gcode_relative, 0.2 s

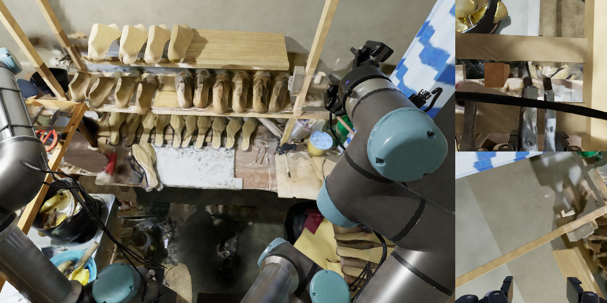R 372 -252 689, 93 -8 -35, -28 47 -84, 59. L 513 818 315, 4 0 -100, 2 100 0, 43. Camera -91 -33 1047, 56 4 -83, 4 -100 -1

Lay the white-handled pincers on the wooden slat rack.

T1 G91 G1 X0.0 Y0.0 Z0.0 A0.0 B0.0 C0.0 S59.5
T2 G91 G1 X0.0 Y0.7 Z-2.3 A0.0 B0.0 C0.0 S2.8
